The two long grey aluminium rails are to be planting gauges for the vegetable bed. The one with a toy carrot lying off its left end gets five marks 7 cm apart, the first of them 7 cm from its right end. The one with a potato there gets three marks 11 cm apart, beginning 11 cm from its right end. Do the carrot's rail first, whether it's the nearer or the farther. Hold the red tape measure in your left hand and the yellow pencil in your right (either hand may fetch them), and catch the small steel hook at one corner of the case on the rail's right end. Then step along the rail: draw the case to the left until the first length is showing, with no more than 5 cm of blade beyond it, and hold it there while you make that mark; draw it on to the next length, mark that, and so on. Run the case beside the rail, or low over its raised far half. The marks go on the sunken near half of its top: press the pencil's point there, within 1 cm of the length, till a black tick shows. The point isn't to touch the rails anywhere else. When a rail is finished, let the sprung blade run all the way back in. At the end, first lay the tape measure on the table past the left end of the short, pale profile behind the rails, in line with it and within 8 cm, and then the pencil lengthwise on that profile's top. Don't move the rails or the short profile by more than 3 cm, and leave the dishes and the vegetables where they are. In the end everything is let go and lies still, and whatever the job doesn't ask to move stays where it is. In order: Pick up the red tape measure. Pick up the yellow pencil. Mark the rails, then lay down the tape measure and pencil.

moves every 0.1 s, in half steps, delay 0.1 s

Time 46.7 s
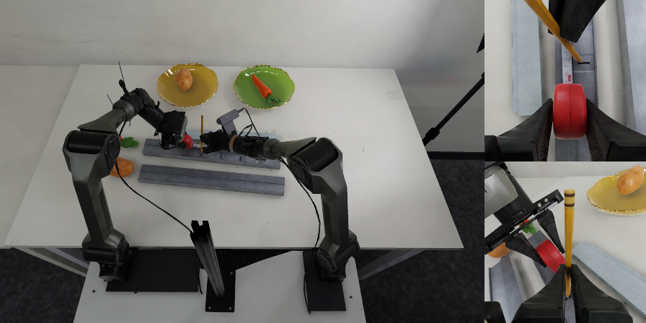C559 R467701398423541549562530573006 L452711400547588499487506401030

R505522495 L499500506
R504512496
R502494496
R500474498
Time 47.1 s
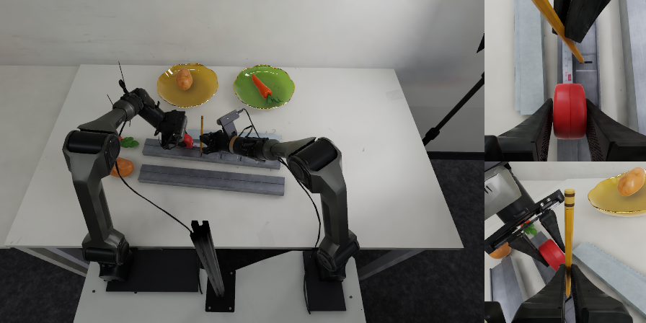C559 R467701398422540548561531573006 L452711400547588500487507401030

R502466498
R500462500
R500476500
R500490500
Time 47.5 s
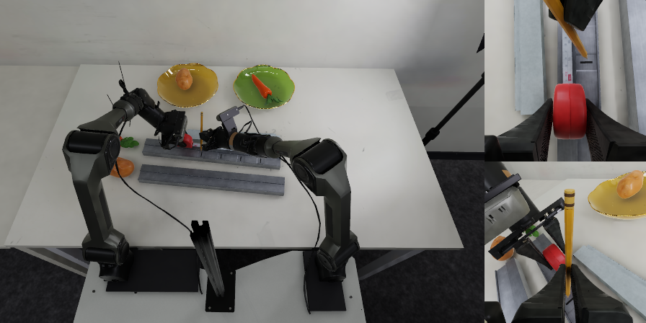C559 R467696398423542548562531572006 L452711400547588500487507401030

hold
hold
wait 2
R486494502 L486502502
R471492505 L471502503
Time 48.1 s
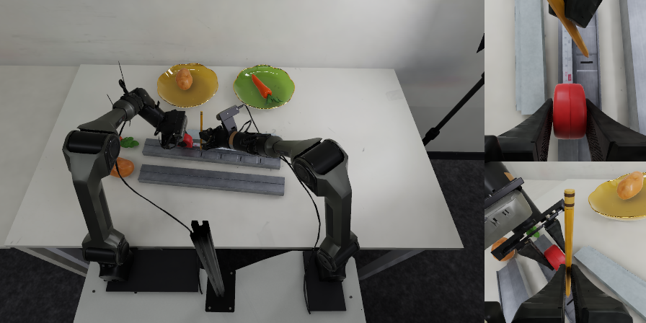C559 R467695398423542548562531572006 L451711401547588500487507401030

R445492508 L443500507
R421500507 L420502509
R419516507 L419502507
R427528505 L425506503
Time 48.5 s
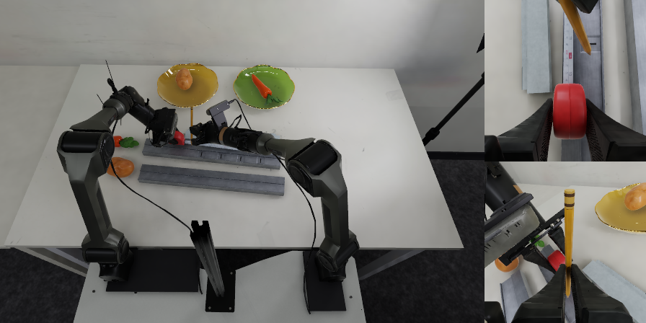C559 R455691400422540549561530573006 L441710403548588502489509401030

R451540504 L450506498
R471548503 L472506495
R490554501 L489506493
R500558502 L495508491
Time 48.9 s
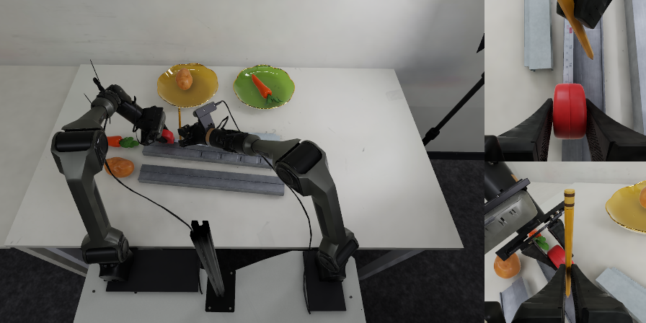C559 R449696400423541549562530573006 L435710404548587502489509401030

R504554498 L495508493
R505552495 L495508493
R507546493 L495508493
R505540495 L497506494
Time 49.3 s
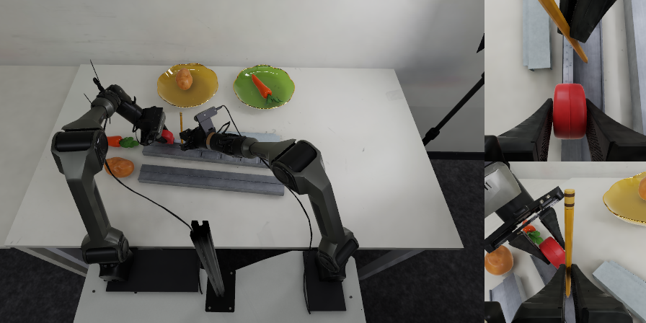C559 R450701400423541549562530573006 L435710403548588501488508401030

R503524494 L498504496
R502516496
R500496496
R500476496
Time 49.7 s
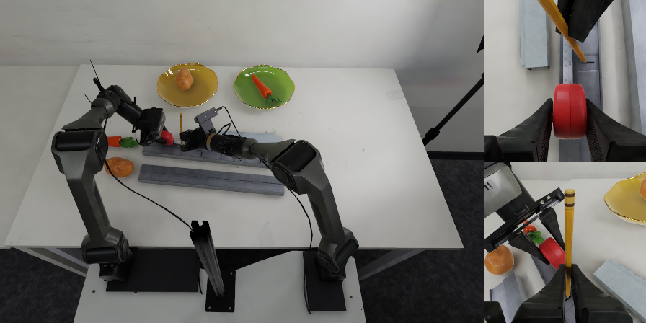C559 R449701400422540548561531573006 L434710403548588500487507401030

R500468498
R500462500
R498474500
R500490500
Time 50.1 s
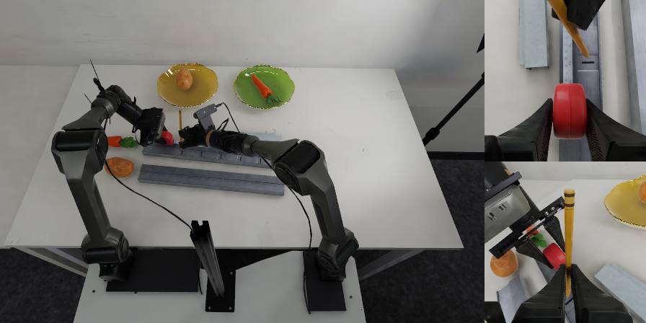C559 R449695400423542548562531572006 L434710403548588500487507401030

hold
hold
hold
R514490500
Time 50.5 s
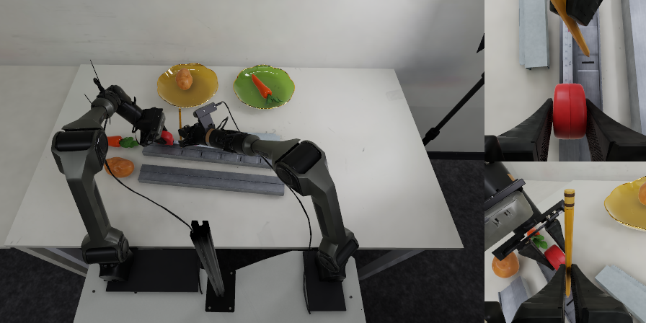C559 R449695400423542548562531572006 L434710403548588500487507401030

R529480497
R566470506500502500495
R601466518500506500495
R634476540498510500495 L522500499
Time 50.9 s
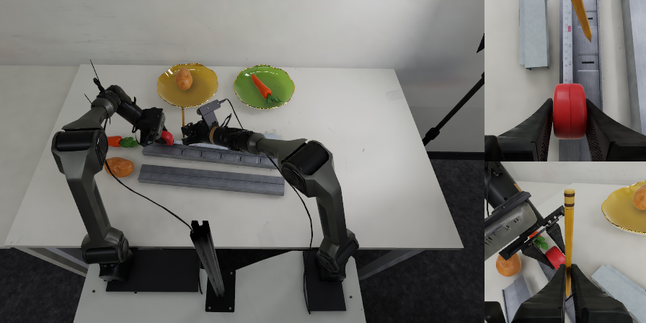C559 R457690401424542549563530572006 L434710403548588500487507401030

R651486552498512502495 L543500495
R663500555498516502495 L592500489
R667510552496516504495 L633498485502498500490
R671512538496518504495 L663494483506496499490
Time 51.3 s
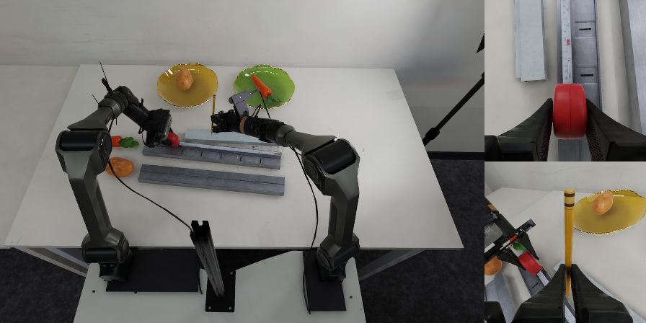C559 R484687411429541557570531565006 L445712401546589498485506401030

R674510527496518504495 L680488479506494497490
R674512509493518505495 L684486479507494495490
R674512496493518507495 L684486477505492495490
R674512478491518509495 L686484480505494495490
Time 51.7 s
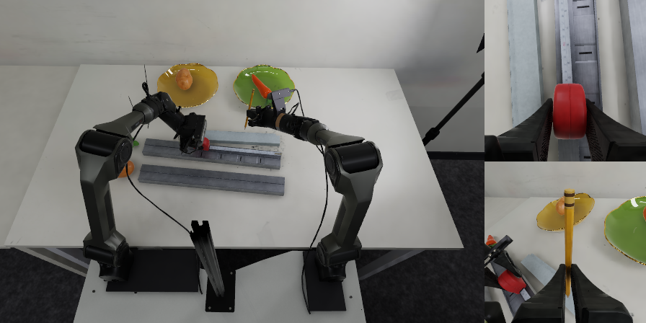C559 R514689415436542564576533555006 L474711397546589501484510402030

R671514466491518509495 L688488480505494495490
R663514447489518511495 L684492477504494496490
R655514436488520513495 L682492477504494498490
R618512435488516513495 L674490476502496496490
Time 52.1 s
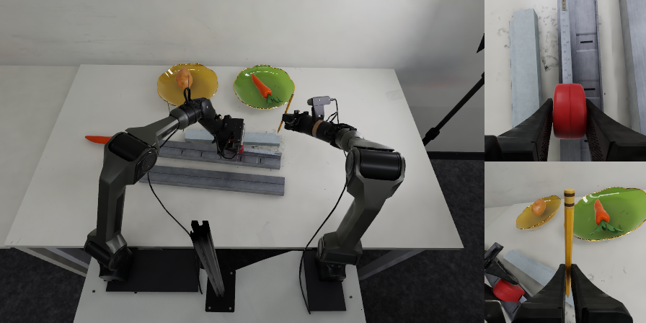C559 R543690409442542570581539543006 L504711394547588504485512402030

R587508442490512513495 L664488475
R545506459495506509495 L634480476
R519504474497502508495 L608474474
R502504486499498506495 L571466460494496497490
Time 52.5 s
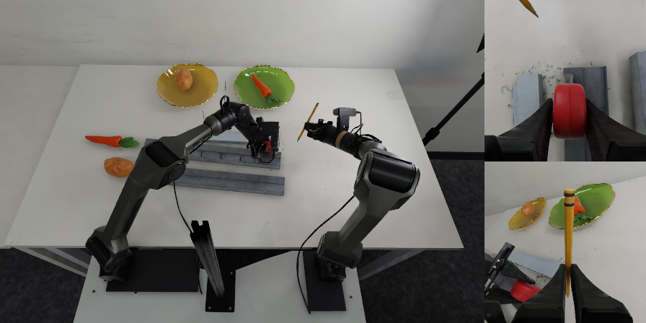C559 R555690402445543572582543537006 L527710392547588506486514402030

R497502492 L549460443493498495490
R497504494 L533468409487498494490
R497504494 L528472378480498496490
R499504494 L527486372480498498490
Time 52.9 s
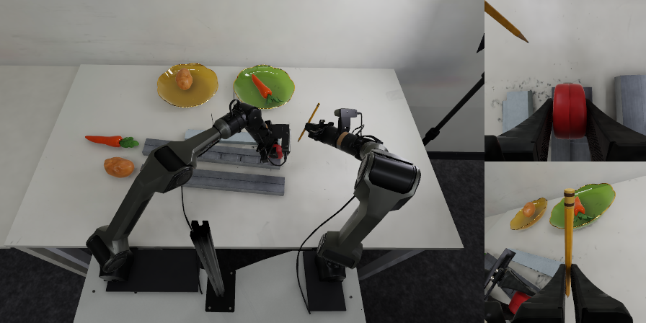C559 R554690402444542572582544537006 L530709383544590502487508401030

R499506494 L530496379482496498490
R498506496 L526508412488496499490
R498504498 L523514442492496499490
L522504468495496495490
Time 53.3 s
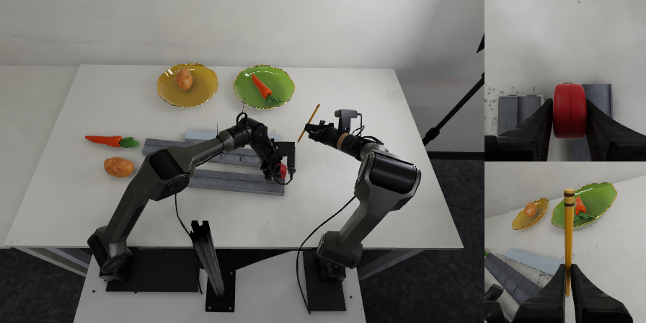C559 R554690401444541572581545538006 L532712368541591495487500401030

L518498482497496494490
L518494486499498494490
L516492486499498494490
L514492486
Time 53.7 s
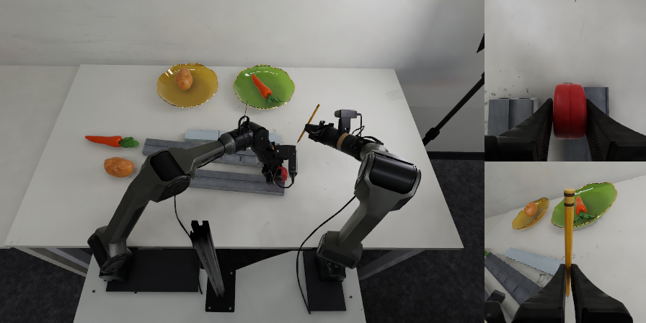C559 R554690401444541572581545538006 L532712368541591496488501401030

L514494486
L514494486
L514492486
L512492485
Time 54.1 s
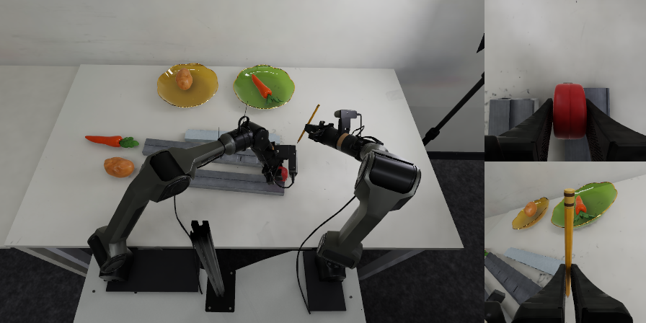C559 R554690401444541571581545538006 L533713368542591496489501401030

L510494487
L507494491
L504492496
L502494500
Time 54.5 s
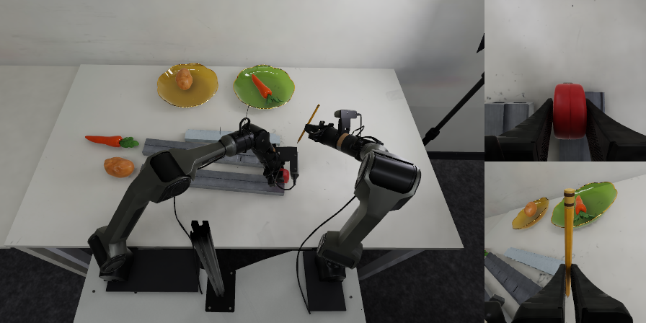C559 R554690401444541571581545538006 L534713366543590495489500401030

L502494502
L500494502
L500496502
L500496502
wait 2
